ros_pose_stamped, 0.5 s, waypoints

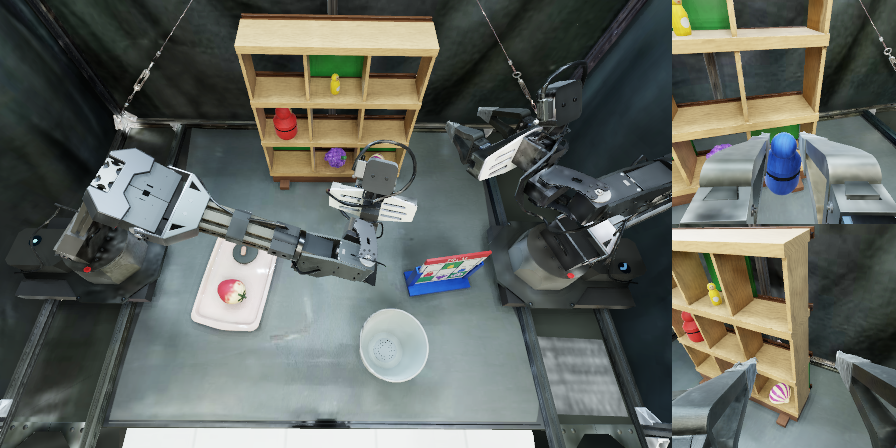R 145 -230 321, 84 52 -17, 51 -86 -5, 60. L 129 -94 207, 96 -22 -18, -23 -97 0, 21. Camera -259 -7 723, 46 -1 -89, 1 -100 2
right_pose: {position: {x: 0.1447, y: -0.2300, z: 0.3214}, orientation: {x: -0.743, y: -0.189, z: -0.613, w: 0.191}}
right_gripper: {position: 0.0598}
left_pose: {position: {x: 0.1292, y: -0.0944, z: 0.2067}, orientation: {x: 0.764, y: -0.088, z: 0.635, w: 0.074}}
left_gripper: {position: 0.0214}

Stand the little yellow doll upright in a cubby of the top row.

right_pose: {position: {x: 0.1418, y: -0.2374, z: 0.3107}, orientation: {x: -0.737, y: -0.209, z: -0.616, w: 0.182}}
right_gripper: {position: 0.0605}
left_pose: {position: {x: 0.1634, y: -0.1032, z: 0.2209}, orientation: {x: 0.762, y: -0.066, z: 0.641, w: 0.060}}
left_gripper: {position: 0.0000}
